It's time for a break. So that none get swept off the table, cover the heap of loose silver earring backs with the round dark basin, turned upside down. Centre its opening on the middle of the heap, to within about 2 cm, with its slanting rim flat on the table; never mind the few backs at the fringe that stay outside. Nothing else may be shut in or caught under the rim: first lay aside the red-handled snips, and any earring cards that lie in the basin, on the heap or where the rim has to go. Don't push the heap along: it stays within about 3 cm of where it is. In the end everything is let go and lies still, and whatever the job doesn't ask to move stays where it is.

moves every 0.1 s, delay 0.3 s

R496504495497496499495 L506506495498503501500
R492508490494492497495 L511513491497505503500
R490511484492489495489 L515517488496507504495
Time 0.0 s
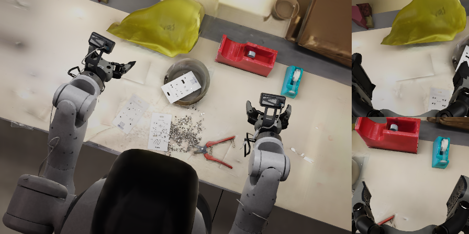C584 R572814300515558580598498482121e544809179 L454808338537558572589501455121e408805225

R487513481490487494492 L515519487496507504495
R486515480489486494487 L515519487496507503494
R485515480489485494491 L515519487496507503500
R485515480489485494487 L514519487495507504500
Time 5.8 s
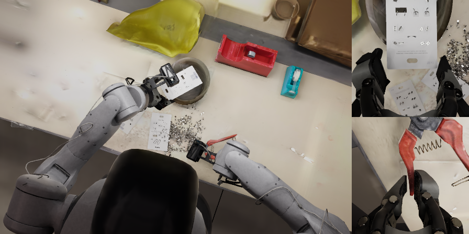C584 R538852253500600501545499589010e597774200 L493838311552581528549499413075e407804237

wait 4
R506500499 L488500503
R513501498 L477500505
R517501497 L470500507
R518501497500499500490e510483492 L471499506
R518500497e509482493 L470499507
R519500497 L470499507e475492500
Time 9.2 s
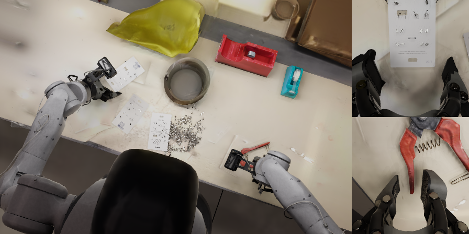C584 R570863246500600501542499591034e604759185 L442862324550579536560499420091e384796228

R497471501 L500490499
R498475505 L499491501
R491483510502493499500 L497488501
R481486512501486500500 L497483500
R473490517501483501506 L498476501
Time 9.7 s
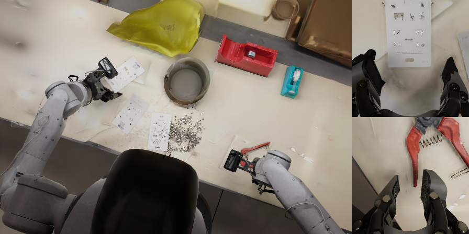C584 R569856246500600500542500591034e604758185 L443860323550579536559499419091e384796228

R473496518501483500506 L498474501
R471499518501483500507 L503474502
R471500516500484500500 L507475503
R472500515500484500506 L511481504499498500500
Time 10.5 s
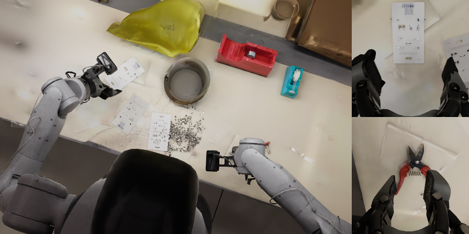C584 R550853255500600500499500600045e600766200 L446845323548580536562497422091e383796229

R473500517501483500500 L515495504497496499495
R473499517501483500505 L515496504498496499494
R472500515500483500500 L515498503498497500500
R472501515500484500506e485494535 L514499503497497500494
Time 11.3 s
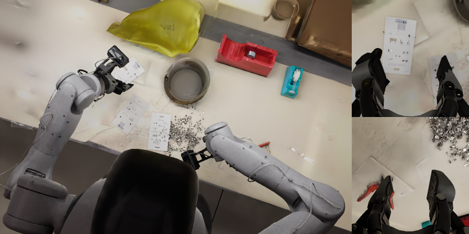C584 R529854266500600500455500589058e591767224 L456843325545582535571491430074e392800234

R476499517501483498500 L514499504498496500500e506500511
R474500516500483499505e469469540 L515500503497496499495e505500512
R475499518501483499500 L514499503497497500500
R476499518501483499506 L513499504497497500494
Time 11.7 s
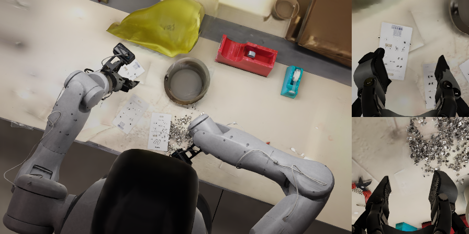C584 R518854271500600499436501576063e582759238 L462843326543584534575488435068e397801237

R474500515500484499500e463476527 L515499504498497499500
R475500516501484498506e462478524 L514499504498496500494
R475500517501483499500 L514499503498496500500e505499512
R474500516500483499505 L515498504498497500494e504498514
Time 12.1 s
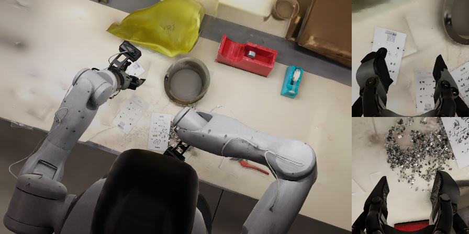C584 R508854276499600498420501560070e570750250 L467843327542585533578485439062e400801240

R474501515500484499500e460484515 L513500504497497500500
R474501515501483499506e456481514 L513499504497497500495
R477501515501483499500 L513499503498497500500
R485501510501489499500 L509499503
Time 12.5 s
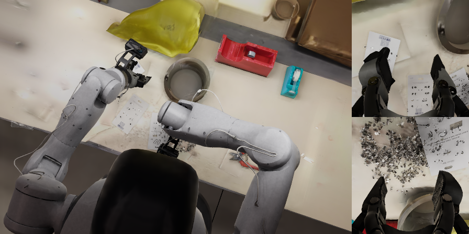C584 R498854282500600498408501540076e556745257 L472843328540586532581483444055e403802244

R488503508501490499500e471488504 L509500502498498500500e500497511
R488505507500488500500e469489503 L510500503498497500500e500496513
R492503508500490499500 L508499503
R496505505500496499500 L505499502499499500493
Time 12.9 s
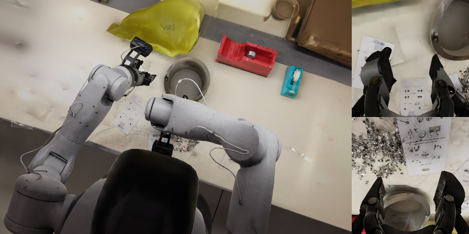C584 R491855286500600499403500522080e544740260 L476843328539587531583481448053e406802246

R496508503 L504499502499498500493
R496509501 L505499502499498500495
R496508500 L504500501e496496509
R497507501 L504500502e493495510
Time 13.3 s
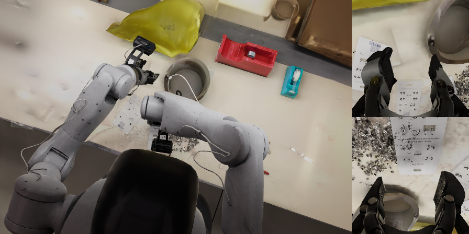C584 R489857288501600499401501514080e537739261 L479842329538587530584481450047e406801249

R496507501 L502499503500500500500
R496507501 L503499502499499500500
R497505500 L502500501
R499503499 L501500501
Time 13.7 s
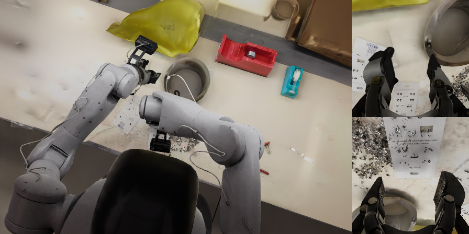C584 R487860289501600499401501514080e535741261 L481842329538587530585480451046e406800251

hold
hold
hold
hold
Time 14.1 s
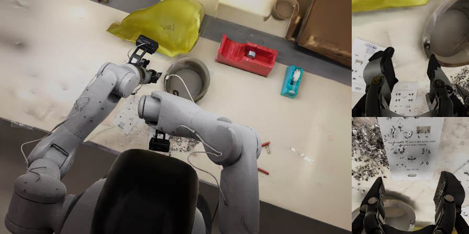C584 R487861289501600499401501514080e534743261 L481842330538588530585480452046e406800252

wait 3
R499502501
R497504503500499499500
R497504503
R498505501
R499506500
R500505499
R500504499
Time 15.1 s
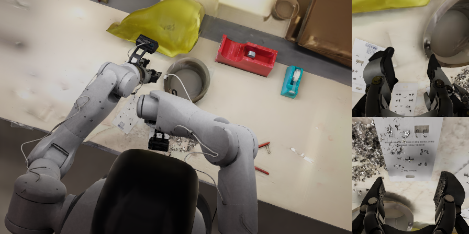C584 R486862290502600499401502513080e532744261 L481842330538588530585480452046e407800252

R500504500
R500504501
R499504500
R500503500
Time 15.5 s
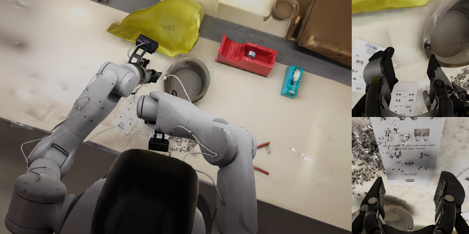C584 R486864290502600499401502513080e532745260 L481842330538588530585480452046e407800252

R500503500e504505500
R500500500
R500500500
hold
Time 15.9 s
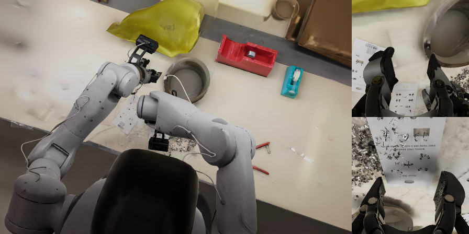C584 R486865290502600499401502512080e531746260 L481842330538588530585480452046e407800252

hold
R500500500500500500478
R500500500500500500478
R502500499500500499484
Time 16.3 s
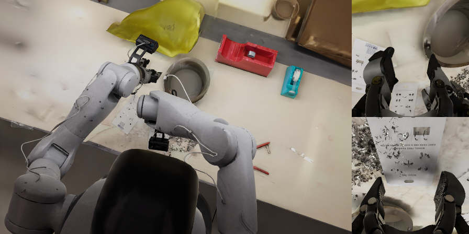C584 R486865290502600499401502513080e532747260 L481842330538588530585480452046e407800252

R503501499500500499492
R503495499500500499492
R503489499500500499492
R501476500
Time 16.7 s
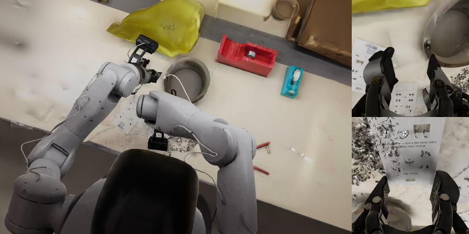C584 R485865290501600499401501513067e532746260 L481842330538588530585480452046e407800252

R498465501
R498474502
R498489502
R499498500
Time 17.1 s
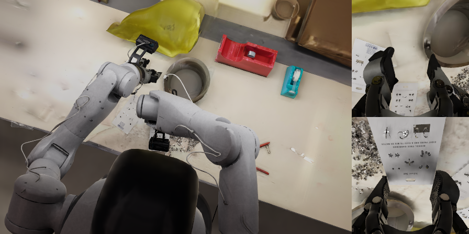C584 R486858289503600499401503513067e533742261 L481842330538588530585480452046e407800252

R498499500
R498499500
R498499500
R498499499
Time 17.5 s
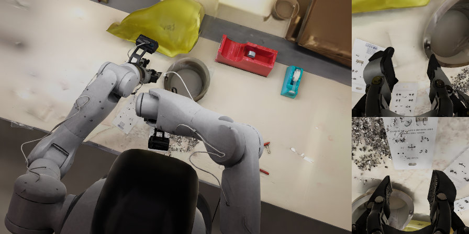C584 R486855290503600499401503513058e535739261 L481842330538588530585480452046e407800252

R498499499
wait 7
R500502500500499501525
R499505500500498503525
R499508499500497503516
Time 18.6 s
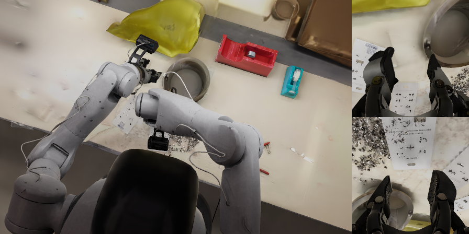C584 R486855290502600499401502513058e535739261 L481842330538588530585480452046e407800252

R501508498500497502500
R502508498
R503509499
R503509500
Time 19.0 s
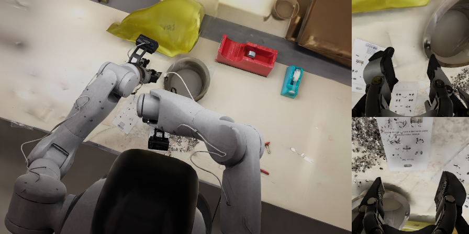C584 R484857290498600500400498509082e535740261 L481842330538588530585480452046e407800252

R503506501
R502506501
R502508501
R502508501
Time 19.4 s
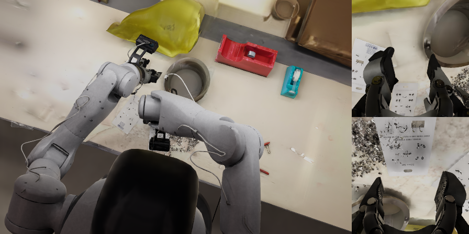C584 R485859289498600500400498509082e535742261 L481842330538588530585480452046e407800252

R502508500
R502508501
R502507500
R502506501
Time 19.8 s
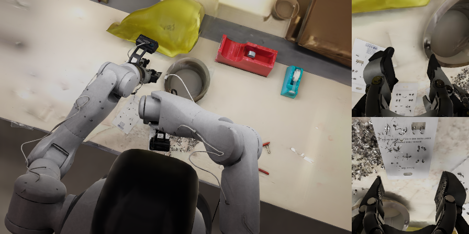C584 R485862290498600500400498509082e535744261 L481842330538588530585480452046e407800252

R502506501
R502505501
R502505500
R502504501e503507499
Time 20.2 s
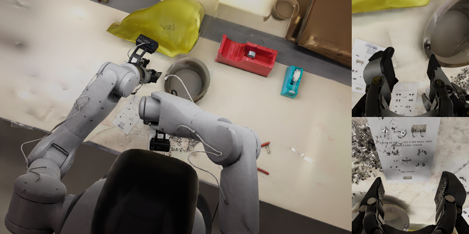C584 R485864290498600500400498509082e534745260 L481842330538588530585480452046e407800252

R502504501e504507499
R500503500
R500503500
R500500500
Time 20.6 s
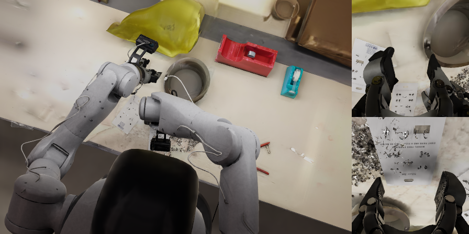C584 R485865290498600500400499508082e534747260 L481842330538588530585480452046e407800252

hold
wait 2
R500500500500500500475
R500500500500500500475
R499500500500500501483
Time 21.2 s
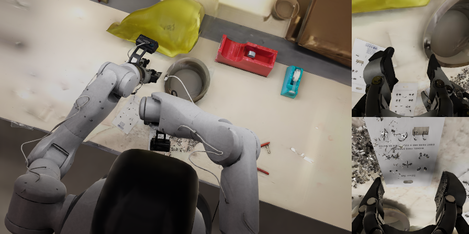C584 R485865289498600500400498509083e535748260 L481842330538588530585480452046e407800252

R498501499500500501492
R498496499500499501492
R499490498500499500492
R500476500
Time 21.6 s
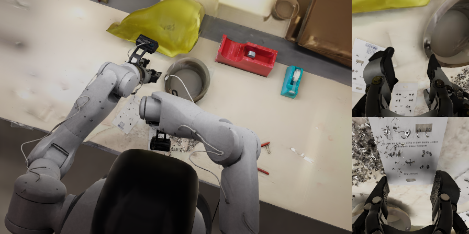C584 R485865290499600500400499509067e535747260 L481842330538588530585480452046e407800252

R500466502
R500476503
R500490502
hold
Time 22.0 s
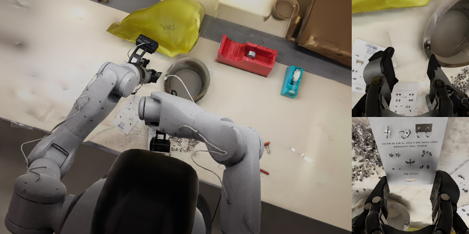C584 R485857289499600500400499508067e536743261 L481842330538588530585480452046e407800252

hold
hold
R511500497 L503501500
R522500494 L506502499
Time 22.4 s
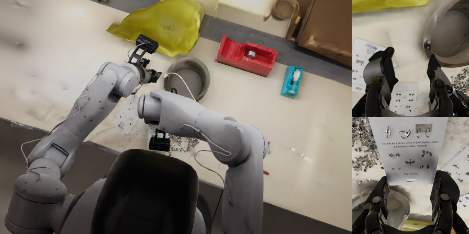C584 R485855290499600500400499508067e539739261 L481842330538588530585480452046e407800252

R530500494 L509503499
R532500494 L510504499
R532500494 L510504499e499497506
R532500494e515484497 L510503499e498497507
R533500494e514484496 L508503499
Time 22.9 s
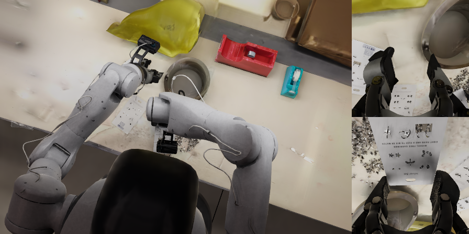C584 R494855287498600500400498508067e545737260 L483844330537588530585480452046e408800253

R534500494 L508504499500501500500
R533500494 L509505499
R532500494 L509505500
R533501495 L509505500
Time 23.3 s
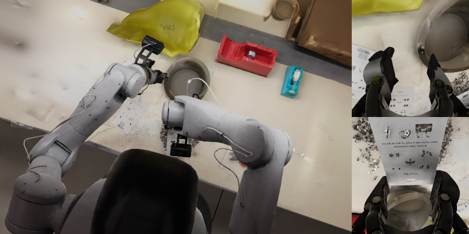C584 R505854284498600500400498508067e552732258 L486845329537588530585480452046e408799255

R533501496 L508505500
R533501499 L507505500e500498505
R533501501 L507506500e500498505
R533502504500501500490 L505506501
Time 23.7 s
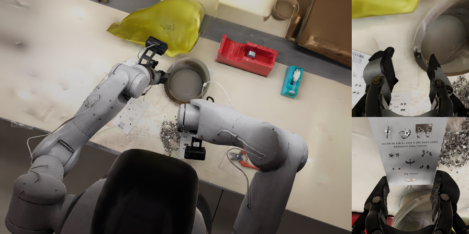C584 R516854282498600500400498508067e559729256 L489847330538588529585480452046e410799255

R532502506499502500490 L505506501
R532503511500503499490 L506506501
R531503515500503499490 L506507501
R529503516500503499490 L505507502
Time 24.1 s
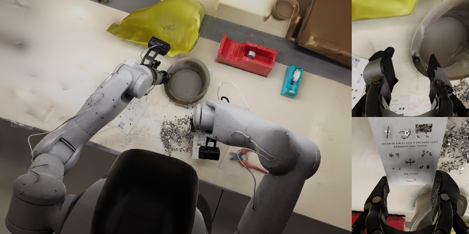C584 R527855283497600499400497509067e564727254 L490850330537588530585480452046e411799256

R528503518500503499490 L505506502
R526505519500503499490 L505506502
R526505520 L505507501
R525505520500502499490 L505507501
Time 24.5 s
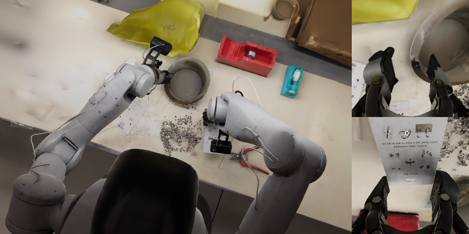C584 R537855289497600499401497512067e566728253 L492852331537588530585480452046e413799257

R525505520500503499490 L505507501
R524509519500503499490 L505506502
R522514518 L505506502
R516520511 L504505501
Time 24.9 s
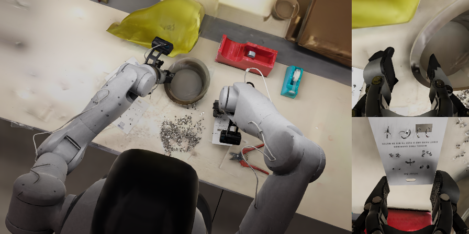C584 R546857297498600499401498516067e566731253 L493855332538588529585480452046e414799257

R510524506 L504504501
R505517500500501499518 L503502500500501500460
R503507499500501499518 L503500500501501500460
R502501500500500499514 L502500499501501500466
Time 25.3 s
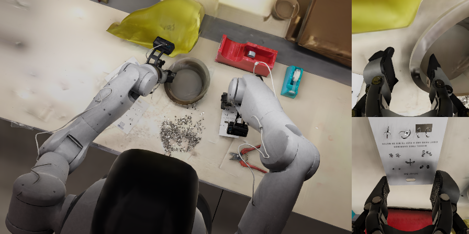C584 R552863302498600500402498517067e565737254 L494858333537588529585480452046e416798258

R502501500 L502500499500501500485
R502501499 L502500499500501499485
R502501499 L502500499500501499485
R502501499
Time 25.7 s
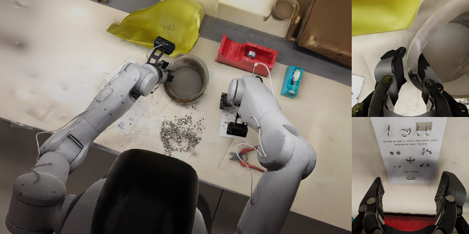C584 R552864302498600500402498518084e565740254 L494858333537588530585480451016e416798258

R502490499 L500488498
R503479500 L499476497
R503466502 L501462498
R502460502 L500456497
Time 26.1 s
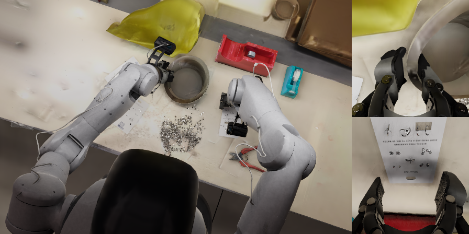C584 R552864302499600499402499518084e565737254 L494857332538588529585480451016e415798258

R501473502e509481494 L501469500
R500489502e506495496 L501487503
hold
hold
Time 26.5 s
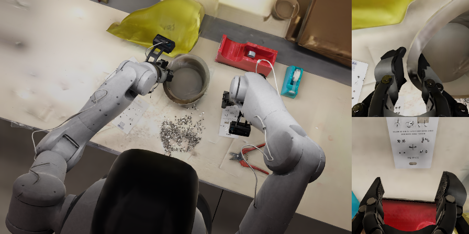C584 R553851302499600500402500518084e567730253 L494843331539588529584479450016e413798259

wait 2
R492489497500506501496 L498496499504498498490
R485478494500512502500 L496493497508497496490
R480469494502514503491 L493492493510496494490
R480468494502515503493 L492492492511496493490
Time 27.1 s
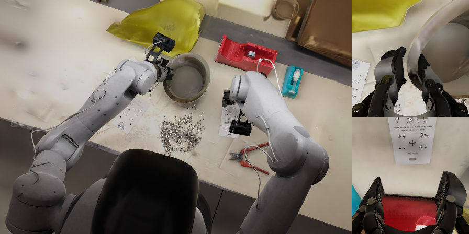C584 R552850301499600499402499521083e569727251 L494842332539587532585480451016e412798257

R483474495501512503500 L493494492509496494490
R483473496502512502494 L493494491509496494490
R482471494502514502494 L493492492511496493490
R483474495502511503500 L493494492509497495490
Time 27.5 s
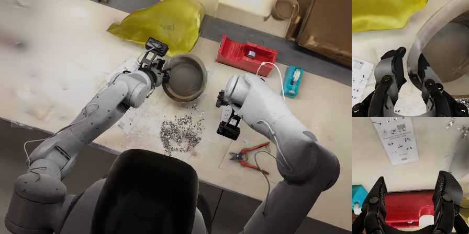C584 R544839298495600500409495540074e573721248 L491839330544577546586480453016e406801249

R484474495502512503493 L493495492509496495490
R482471494501515502494e500479491 L493491493511496493490
R483473495501511502500e493476494 L493494491509497494490
R486473496502511501493 L492494492509496495490
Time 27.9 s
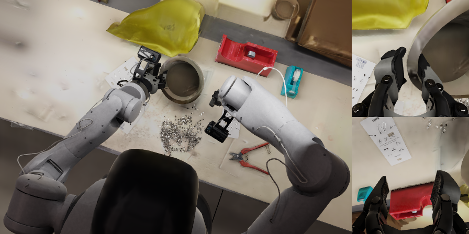C584 R538829296493600503418493557067e575716244 L489835329547565560587479454016e401802239

R486473493501514501494 L493491493511496494490
R485475494501512501500e489474493 L494494492509497494490
R483473496502511502493e483469493 L494495491509497494490
R485471495502514500494 L493491492511495493490
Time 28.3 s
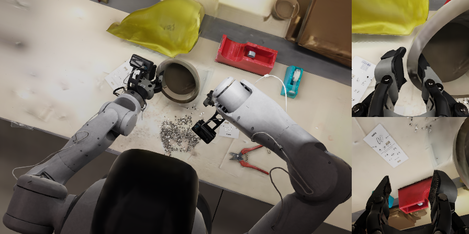C584 R530819293491599506432490572058e574708241 L486831327548550572587479456016e397802229

R488476496502511500500 L494494492508496494490
R485477497502512501493 L494494492509497494490
R480473497502515502494e478473490 L492490493512496493490
R484478499502511501500e478476492 L493497492508496495490
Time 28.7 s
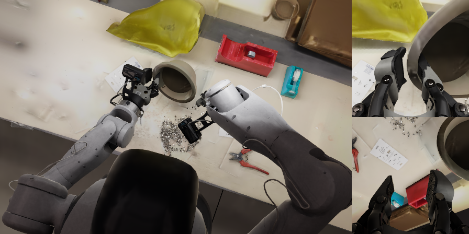C584 R523809291490599509445487583052e569698237 L484828324548535580588477458016e395801220

R485479502502511499493 L493496492508496494490
R481478502501516500494 L493491492512496492490
R484483503502511500500 L494496493508497495490
R484485505502511501500 L493497493508496495490
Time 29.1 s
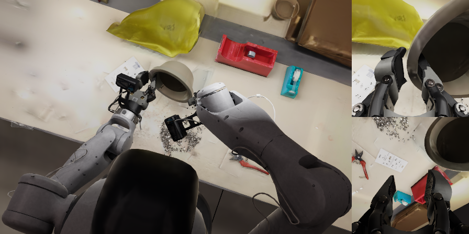C584 R515800290488599512463485592044e563690234 L481823322546517587588476459016e395800214

R481484505501517502500 L491489493513495492490
R478482508502519502500 L491492490514494491490
R478484509503518501500 L490492491514494492490
R478486510503518501500e484496501 L492492492512495493490
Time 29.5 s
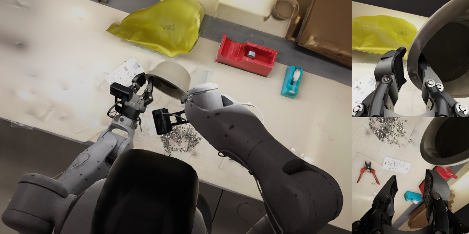C584 R507793291488598515484484597041e555684232 L478819320541498591588474459016e398800209

R478487511502518502500e487499503 L492494493510496494490
R485492507501511502500 L496497496506498496490
R488495507501509501500
R488495508501511501500
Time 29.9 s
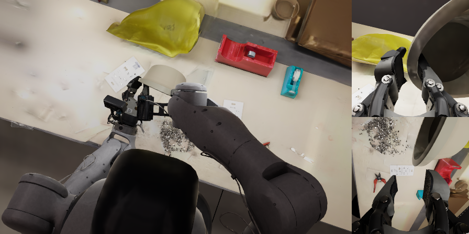C584 R498788294490597520512481597041e547682231 L474815317533477591588472461016e401801207

R487494508502510501500
R490495506501508500500
R492496505501506500500
R493497506501505501500e498503504
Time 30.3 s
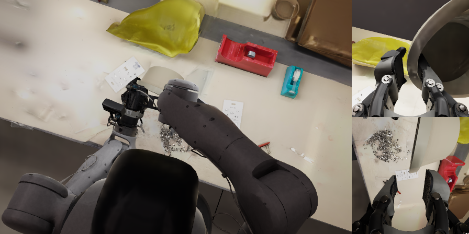C584 R493786297491597522525480595041e544682232 L474815317533475591588472461016e402801207

R494498505501505501500e499503504
R493498505501506501500
R493497504501505500500
R494498504500504500500
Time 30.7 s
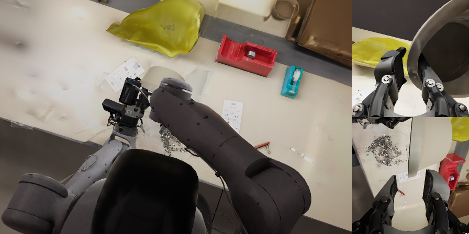C584 R490785299492597524533480592041e541682233 L474815317532475591587471461016e402801207

R496499503
R499499502
hold
hold
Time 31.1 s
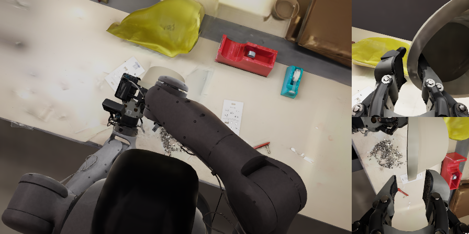C584 R488784300493597524538480590041e540683234 L474815317532475591587471461016e402801207

hold
R500506503
R499511505
R500513505499501499500
R502509504
R502507504e505507508
